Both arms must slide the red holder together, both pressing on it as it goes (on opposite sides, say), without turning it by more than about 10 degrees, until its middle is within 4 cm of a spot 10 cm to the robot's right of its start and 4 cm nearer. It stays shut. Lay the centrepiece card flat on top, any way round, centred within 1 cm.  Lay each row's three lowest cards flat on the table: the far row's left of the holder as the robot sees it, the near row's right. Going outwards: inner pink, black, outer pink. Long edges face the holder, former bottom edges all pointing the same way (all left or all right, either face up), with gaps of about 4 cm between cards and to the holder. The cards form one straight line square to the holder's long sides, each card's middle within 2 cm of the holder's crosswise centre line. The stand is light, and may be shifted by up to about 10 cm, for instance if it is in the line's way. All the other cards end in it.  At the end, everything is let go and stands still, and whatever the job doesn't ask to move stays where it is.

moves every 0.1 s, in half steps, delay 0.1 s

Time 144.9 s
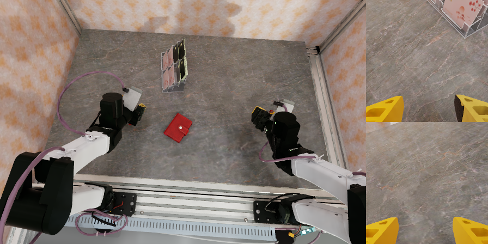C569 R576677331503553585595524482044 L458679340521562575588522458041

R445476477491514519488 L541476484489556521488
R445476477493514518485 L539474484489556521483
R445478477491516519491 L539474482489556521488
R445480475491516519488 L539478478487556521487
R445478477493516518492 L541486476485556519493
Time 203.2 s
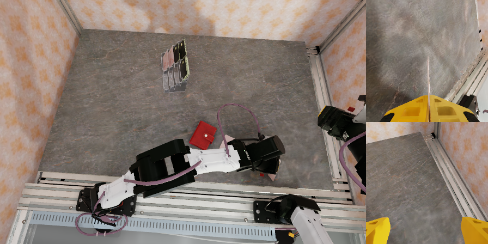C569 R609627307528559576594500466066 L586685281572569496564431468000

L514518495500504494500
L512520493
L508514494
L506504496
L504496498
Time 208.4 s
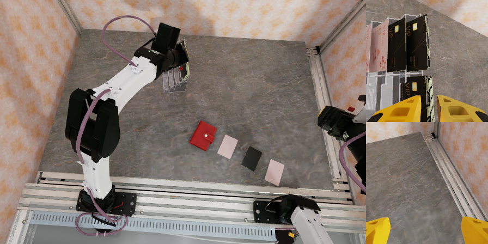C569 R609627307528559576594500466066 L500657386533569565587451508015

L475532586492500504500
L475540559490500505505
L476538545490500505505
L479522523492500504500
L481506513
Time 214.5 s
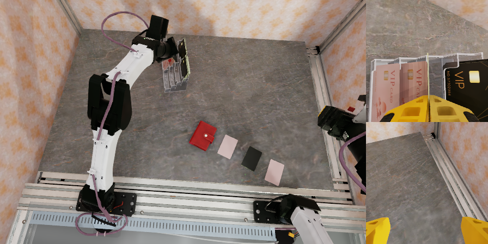C569 R609627307528559576594500466066 L491675401530575559589456512000

L485440481502500498500
L477410481506498496500
L469380482512498493500
L471384486512498495500
L481398487512498495500
L491420488508500498500
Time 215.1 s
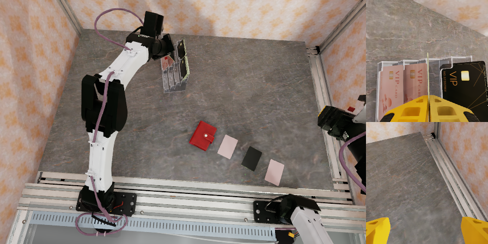C569 R609627307528559576594500466066 L486667400530573561588454512000

L499440484
L501446484
L501444486
L503444488506502498500
L504452492506500498500
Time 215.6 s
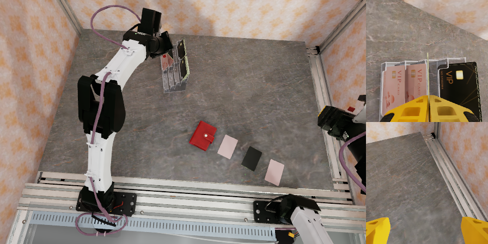C569 R609627307528559576594500466066 L486664399530573561588454512000

L504470496
L504494500
L504512500
L502512502
L502510504
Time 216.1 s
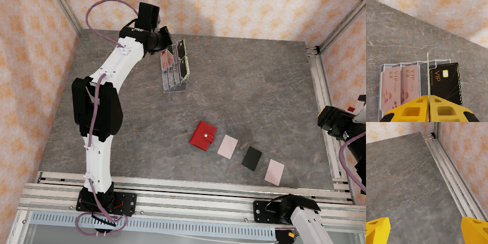C569 R609627307528559576594500466066 L486659398531572563588453511000

L500510504
L500510504
L500510504
L500508504
L500508504
L500508504
L499492482
L498478458500502500500
L498472420498508496500
L504448392502514492500
L517428377509522485500
L527426372515530479500
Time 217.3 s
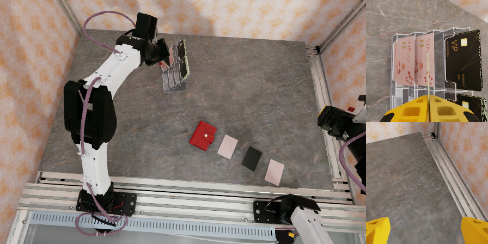C569 R609627307528559576594500466066 L483662382532577555588455513000

L535446368513536477500
L535466366511538477500
L527488368507544478500
L519502369507548476500
L504520390506552472500
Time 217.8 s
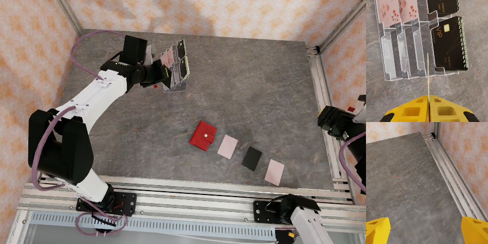C569 R609627307528559576594500466066 L486661354551574544583444497000

L489538406506554470500
L468556434508554469500
L461568444508556469500
L474578455508550471500
L484592459507544476500
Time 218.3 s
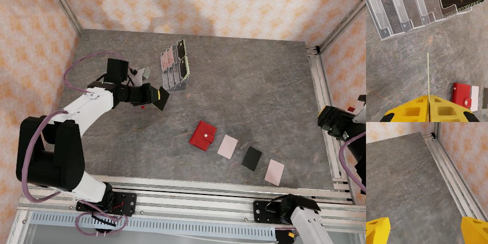C569 R609627307528559576594500466066 L478674342571566526570432479000

L498582462507534482500
L505562474509524485500
L507530484511516489500
L505512488509510489500
L503502488506508492500
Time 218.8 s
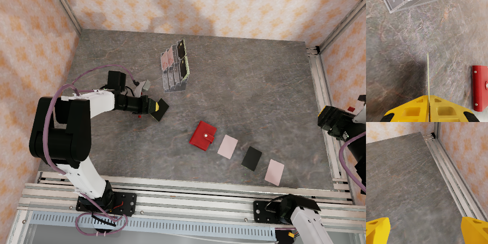C569 R609627307528559576594500466066 L477687339577562518564429470000

L501502486502506492500
L501504482500504492500
L501504482498504492500
L499506484498502494500
L499502490
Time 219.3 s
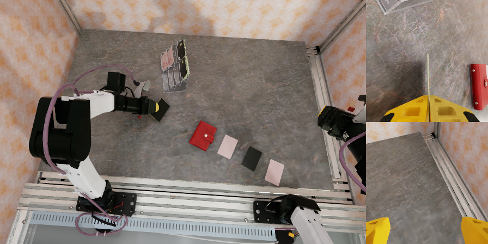C569 R609627307528559576594500466066 L478687338579559517562428468000

L500502494
hold
hold
hold
hold
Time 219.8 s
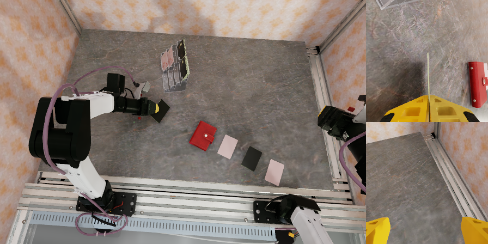C569 R609627307528559576594500466066 L478687337579559517561427468000

L500500500500500500514
L500500500500500500510
L500500500500500500507
hold
hold
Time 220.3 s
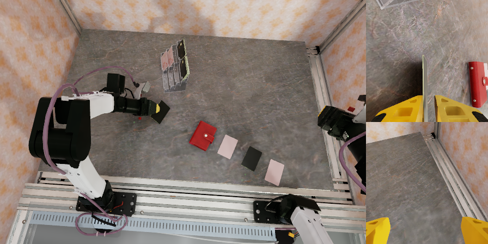C569 R609627307528559576594500466066 L478687337579559517561427468011

hold
L494496504500500500505
L490492507500500500505
L479478513
L471464518
L477438519
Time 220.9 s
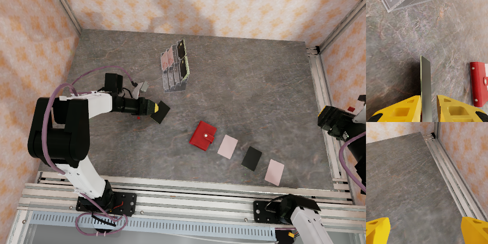C569 R609627307528559576594500466066 L475686338579559518561428468015

L487420513
L500396504498500502500
L506372500498496506500
L522376503505482514500
L536398502507470524500
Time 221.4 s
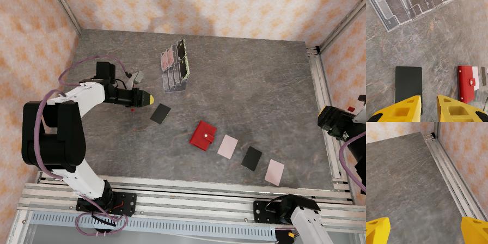C569 R609627307528559576594500466066 L473671342578559521562429468015

L548432499504460530500
L548456501504454534500
L537468514506448534500
L529468524510442536500
L528464529516440535500
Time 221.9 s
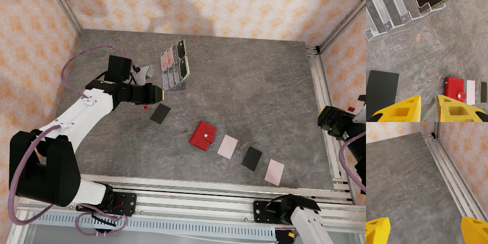C569 R609627307528559576594500466066 L485663339562571533579442479015

L526462529520440535500
L524456533524440533500
L522446541528438533500
L516438581530442528505
L508446614527444525505
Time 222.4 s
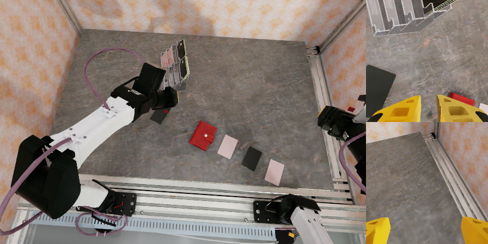C569 R609627307528559576594500466066 L496661340537579550592460496017

L486470641519456519500
L472486644511466515500
L464482644509476512500
L464476648511482509500
L470476642510490507500
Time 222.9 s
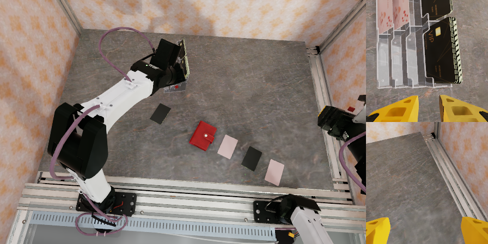C569 R609627307528559576594500466066 L495662368523578558593465510019

L477482635506494508500
L482498617504498508500
L487514599502498506500
L490528569500500506500
L493534552
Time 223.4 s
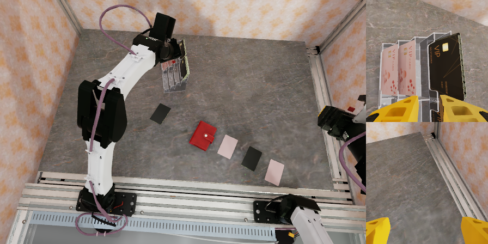C569 R609627307528559576594500466066 L492666392520577561594466511019

L494528542
L496518540504498504500
L496500532506498504500
L495486522506496504500
L497478516508496504500
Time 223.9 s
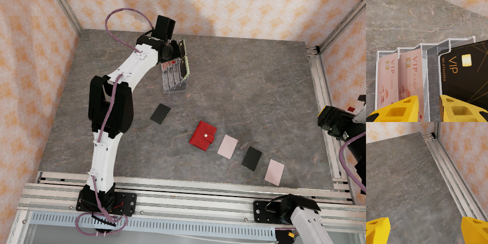C569 R609627307528559576594500466066 L491674397520579558594468511019

L497474516508496504500
L497476514508496504500
L497476514508496504500
L495480512506496504500
L494488508504496504500
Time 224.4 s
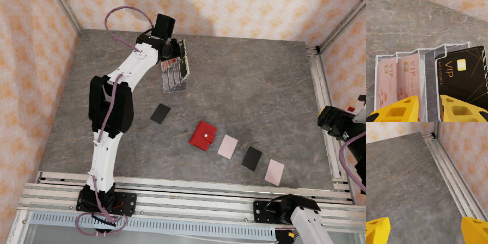C569 R609627307528559576594500466066 L492671398521577560594467510019

L494498504
L494506500
L496508498
L498506498
hold
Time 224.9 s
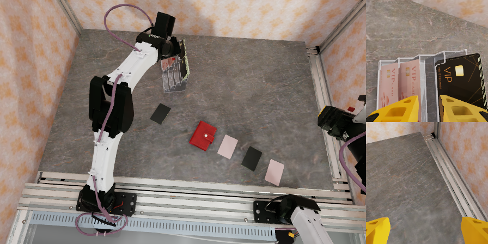C569 R609627307528559576594500466066 L491671399519577561594468511019

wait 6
L498518500496498500500
L496530502494496500500
L496532502494496500500
L494530502494496500500
L494520502
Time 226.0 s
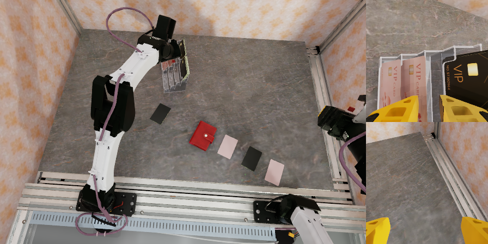C569 R609627307528559576594500466066 L491676398517579558595470512019

L494514502498496500500
L494510504
L494516504
L494518504498496500500
L494518504
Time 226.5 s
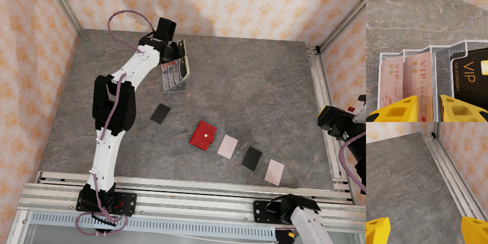C569 R609627307528559576594500466066 L490679398516580557595471513019

L494516502498496498500
L494518502
L494520502
L494520502
L494518502
L494518502
L494518502
L494518500
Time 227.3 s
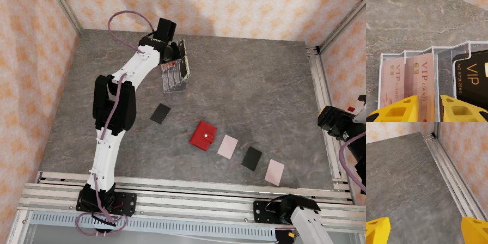C569 R609627307528559576594500466066 L490679399516580558595471514019

L496514498
L500510496
L502508494
L502508494
L502508494
L502508494
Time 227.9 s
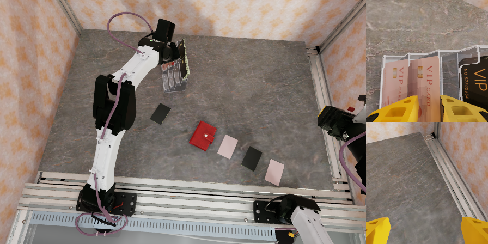C569 R609627307528559576594500466066 L489680400516580558594470515019

L500508494
L500506494
hold
L502496498
L502496498
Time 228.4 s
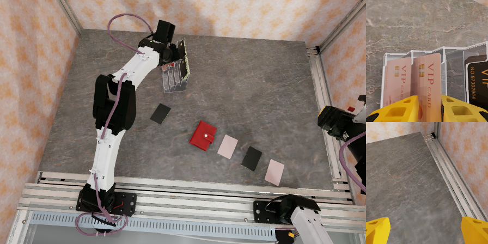C569 R609627307528559576594500466066 L489682399515580557594471516019

L502496498
L500496498
L500496500
hold
L500496498
L500496500
hold
L502490498500502502490
L506484498500502500490
L498478496500502500492
L490478495
L486476495
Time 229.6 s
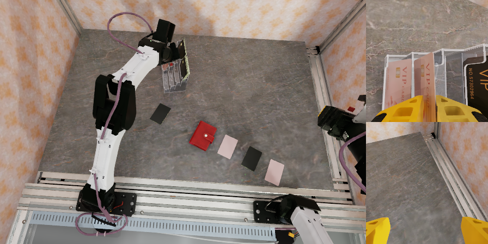C569 R609627307528559576594500466066 L489681399515580558595472515009

L484476493
L480476493
L480474493
L482466499504500496492
L482466499504500496492
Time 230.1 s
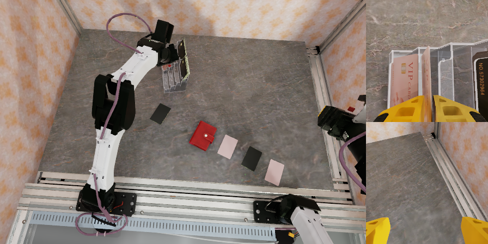C569 R609627307528559576594500466066 L487682398514582555595474515001

L486462503506500496500
L486460501506500496500
L484446501508498496500
L480432501510498495500
L474402499516498493500
L470374502522498491500
